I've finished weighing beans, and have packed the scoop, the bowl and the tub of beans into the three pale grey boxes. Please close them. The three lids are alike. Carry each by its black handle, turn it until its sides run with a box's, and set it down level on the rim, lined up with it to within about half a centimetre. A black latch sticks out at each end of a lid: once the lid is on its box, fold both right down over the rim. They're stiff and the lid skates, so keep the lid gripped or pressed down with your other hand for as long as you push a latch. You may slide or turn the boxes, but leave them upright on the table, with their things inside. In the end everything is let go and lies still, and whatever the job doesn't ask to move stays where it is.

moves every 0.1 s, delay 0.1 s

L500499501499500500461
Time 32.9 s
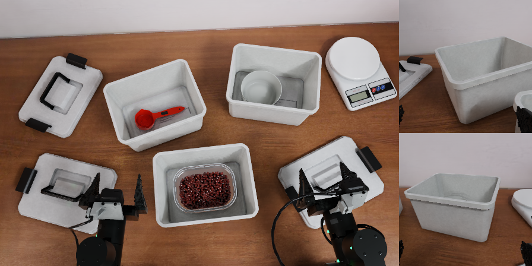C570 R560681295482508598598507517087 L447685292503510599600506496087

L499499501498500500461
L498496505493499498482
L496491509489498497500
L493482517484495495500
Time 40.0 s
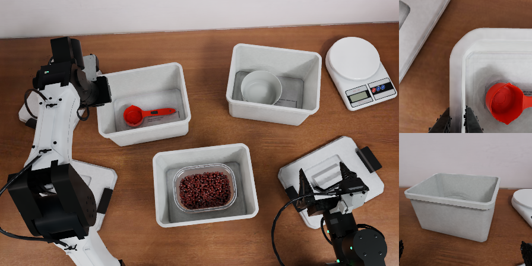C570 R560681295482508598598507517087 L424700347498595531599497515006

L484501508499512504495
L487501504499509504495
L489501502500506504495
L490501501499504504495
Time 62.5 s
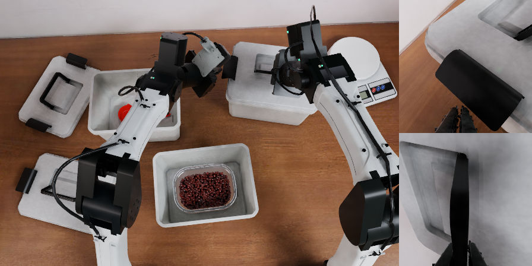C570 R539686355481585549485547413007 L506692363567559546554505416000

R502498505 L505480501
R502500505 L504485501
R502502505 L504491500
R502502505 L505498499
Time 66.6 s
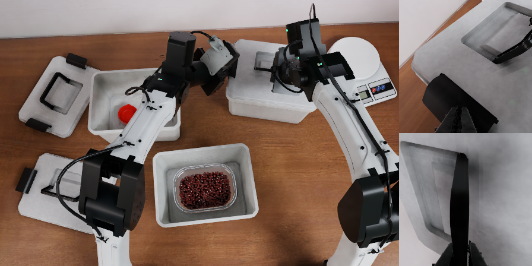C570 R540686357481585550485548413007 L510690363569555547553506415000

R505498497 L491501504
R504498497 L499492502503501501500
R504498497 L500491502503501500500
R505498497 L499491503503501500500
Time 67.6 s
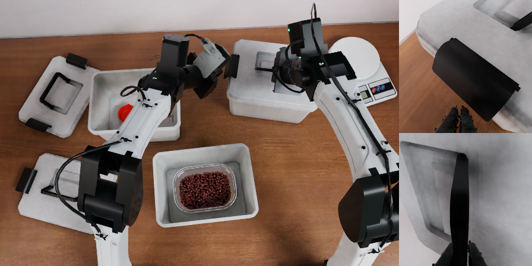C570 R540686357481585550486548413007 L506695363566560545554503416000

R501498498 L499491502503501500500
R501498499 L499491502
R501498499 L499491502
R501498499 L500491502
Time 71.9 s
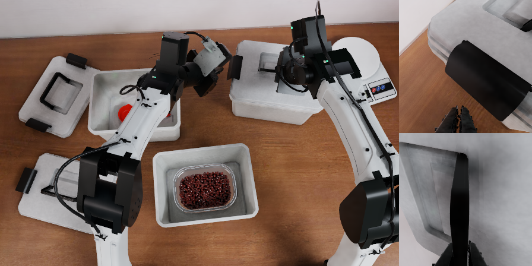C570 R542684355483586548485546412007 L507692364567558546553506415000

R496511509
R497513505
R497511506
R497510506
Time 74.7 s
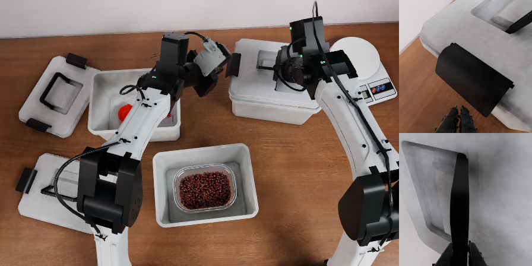C570 R541686358481584550486548414007 L507693363567558546553506415000

R500497498
R500497496500501500495
R500497495
R500497495
R501498495
R500499495
R500500495
R500501495
R500502495499501500495
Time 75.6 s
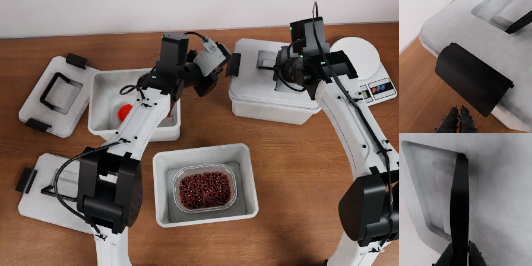C570 R541686358481584551486549414007 L507693363567558546553506415000

R500502495
R500502495
R500502495
R501502495
R500502496
R500502496
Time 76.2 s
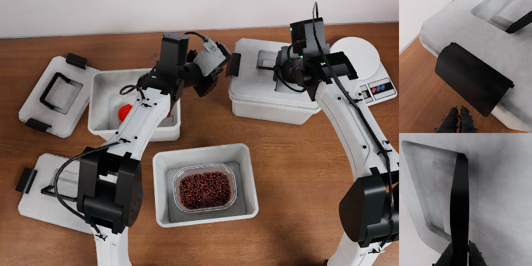C570 R541686358481584551486549414007 L507693363567558546553506415000

R500502496
R501502497
R501501498
R501501498
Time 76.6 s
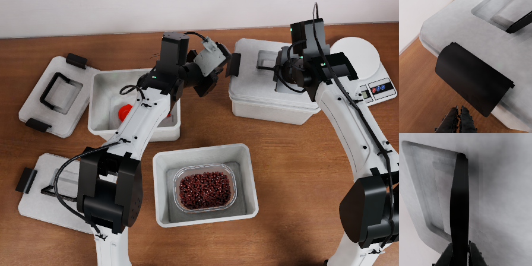C570 R541686358481584551486549414007 L507693363567558546553506415000

R501501498
R501501498
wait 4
R500500499
R500500498 L500501500
R500499497 L501502501
R500499497 L502503501
R500499497 L504505502
L505506502
L506507502
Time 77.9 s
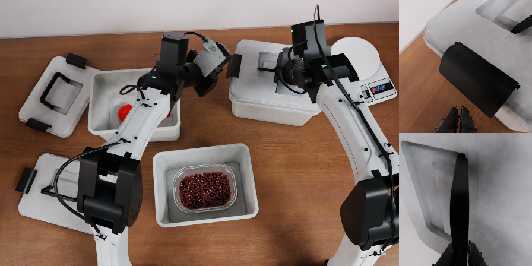C570 R542686357482584551485549414007 L507693363567558546553506415000

R500501500 L505507502
R500502501 L504507503
R500503501 L505508502
R500504502 L507509502
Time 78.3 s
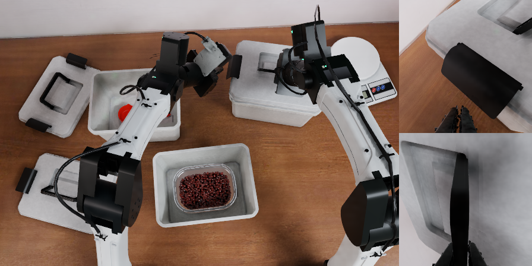C570 R542686356482584551484548414007 L507693364567558546553506415000

R499504502 L509511501
R499504502 L510514499
R498504502 L511517498
R497504502 L511518498
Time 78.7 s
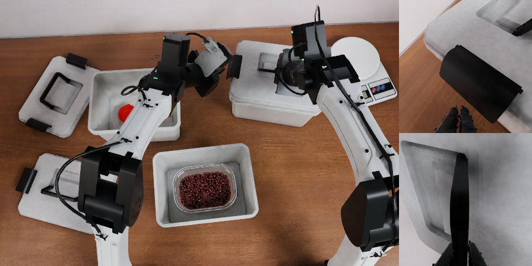C570 R542686356482584551484548414007 L508693364568557546552507415000

R497504502 L510518498
R496504503 L510518498
R495504503 L511517498
R494504503 L514517496
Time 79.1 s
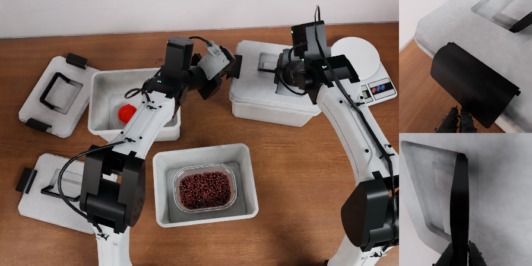C570 R542686356482584551484548414007 L509695363568557547553507415000

R494504503 L515516495
R493504503 L517516494
R493504503 L516515494
R494504503 L516514493
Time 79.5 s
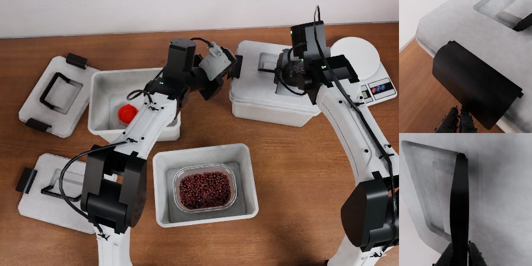C570 R542686356482584551484549414007 L510696363566557548554508416000

R494504503 L516514493
R493504503 L516514493497502500500
R494503503 L515513493497502500500
R494504503 L515513493497502499500
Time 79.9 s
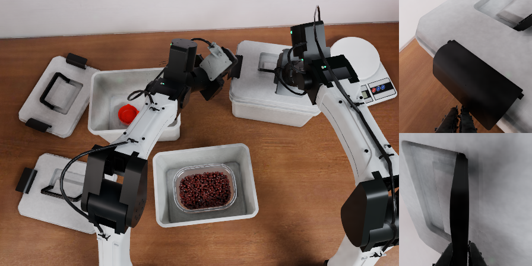C570 R542686356483584551484549414007 L510697363565558549555508417000

R494504503 L514511494498502499500
R494504502 L509506495
R494504502 L507501496
R495504502 L506499496
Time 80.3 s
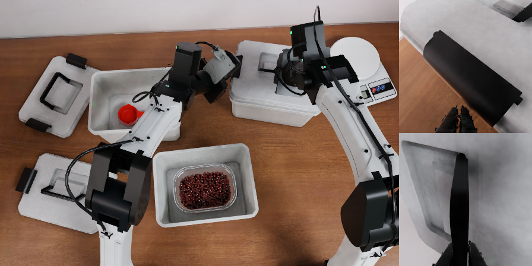C570 R542686356483584551484549414007 L512700363565559548555507417000

R495504502 L506499496
R495504502 L506499496
R495504502 L506499496
R495504502 L506499496
R498503501 L504498497
R501503501 L503498498
R504503500 L494496501
R508502499 L486493504
R507502499 L480486506
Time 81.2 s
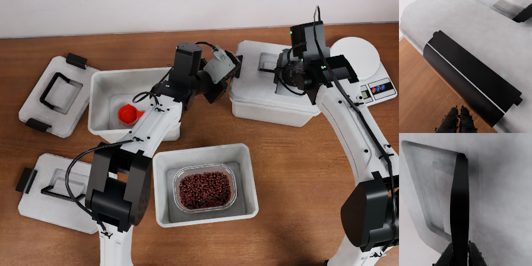C570 R542686356483584551484549414007 L512700363565559548555506417000

R507502499 L474478510
R504502499 L476471515504500500500
R502502500 L478466520507497500500
R502501500 L480469521508496500500
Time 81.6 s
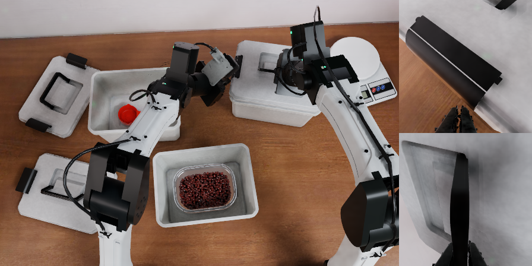C570 R542686356483584551484549414007 L512701359568561540551499414000

R503501500 L481471521509496500500
R503501501 L481472520508495501500
R503501501 L481472520508495501500
R503501501 L481472520508495501500
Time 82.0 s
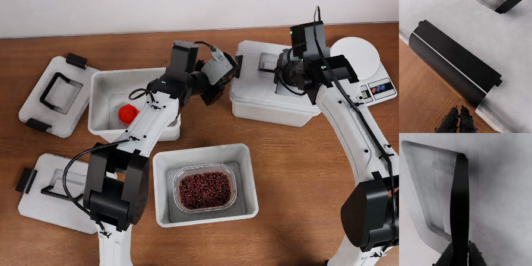C570 R542686356483584551484549414007 L511700359569561539550499414000

R503501501 L481472520509495500500
R503501501 L481472520509495500500
L482476518507496501500
L484480514506496501500
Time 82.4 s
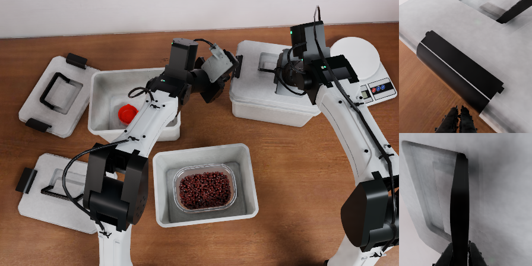C570 R542686356483584551484549414007 L511697361569560541550501414000

L486488509504496501500
L490495504502497502500
L495497501
L497499500
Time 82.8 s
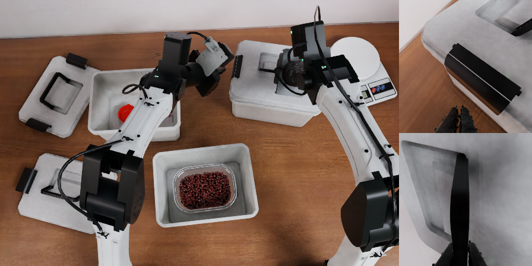C570 R542686356483584551484549414007 L508693364568558545552505415000

L497501500
L498503499
L499504499
L499505498
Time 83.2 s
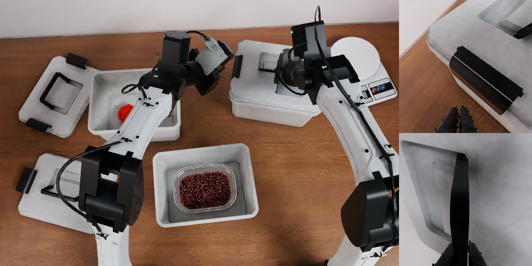C570 R542686356482584551484549414007 L508692364567558547553507415000

L500504498
L500504498
L500502499
L500503499
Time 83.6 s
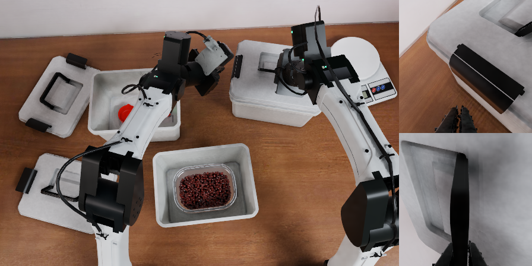C570 R542686356482584551484548414007 L508693364567558546553507416000

L500502499
L500502499
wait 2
R499500500
hold
R500498500501499499495
R500497501
R500497500502500499495
R500497500
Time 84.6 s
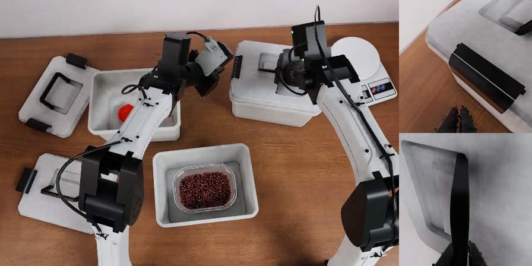C570 R542686356482584551485549414007 L508693364567559546553506416000

R500498499
R501497499
R501497498
R501497497
R501498496
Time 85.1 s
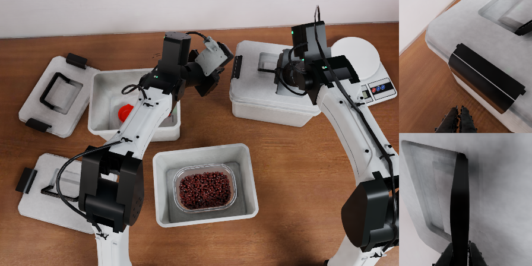C570 R542686356482584551485549414007 L508693364567559546553506415000

R502498496
R502498496
R502497497
R502498497
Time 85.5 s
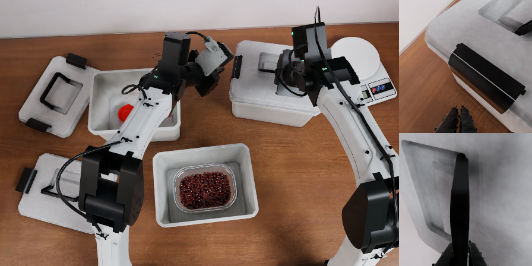C570 R542686356481584552485550415007 L508693364567559546553506415000

R502498498499501499495
R502499498
R502499499
R501499499
R501499499
hold
R501499499
R501499499
R502499499
R502499499
R502499499
R502499499
R502499499
R501499499
R501499499
R502499499
R502499499
R502499499
R502498499
R502496499
R501494499
R501491500
R501491501
R501490503
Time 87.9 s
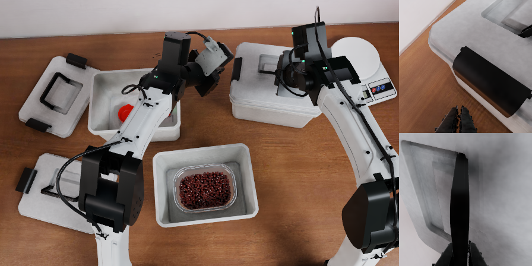C570 R542686355481585550486548413007 L508693364567559546553506415000

R502491504
R502491503502503499495
R501491503502503499495
R501491503502504499495
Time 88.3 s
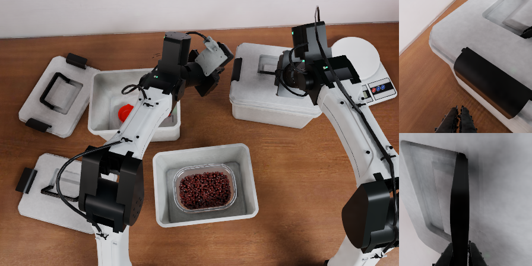C570 R542686354481585549486547413007 L508693364567559546553506415000

R501491503503503500495
R501491504503503500495
R501491503503503500495
R501491503503503500495
R501492503502503500495
R501492503502503500495
R501492503503503499495
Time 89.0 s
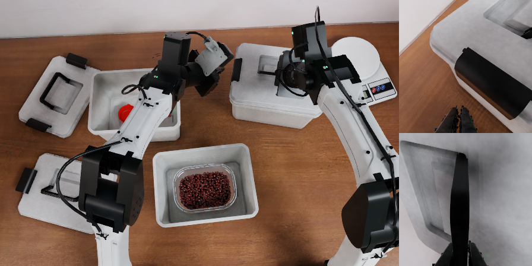C570 R542686354481585549485547413007 L508693364567559546553506415000

R501492504503502499495
R501493502
R501493502
R501494502
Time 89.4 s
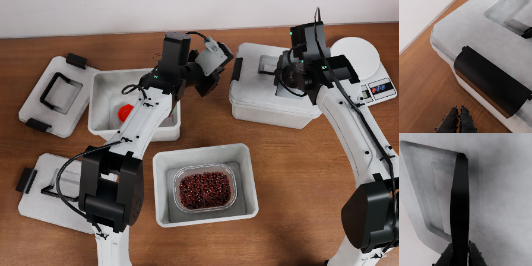C570 R542686354483585549483546413007 L508693364567559546553506415000

R501494502
R501494502
R501494502
R501494502
R501494502
R501494502
R501495502
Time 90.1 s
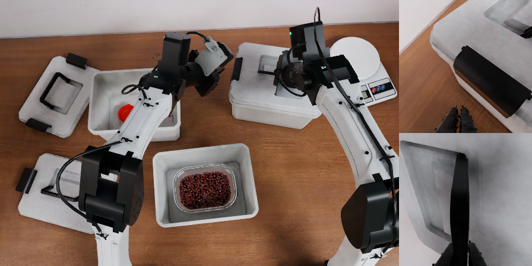C570 R542686354483585549483547413007 L508693364567559546553506415000

R501495502
R501495501
R500495501
R500496501
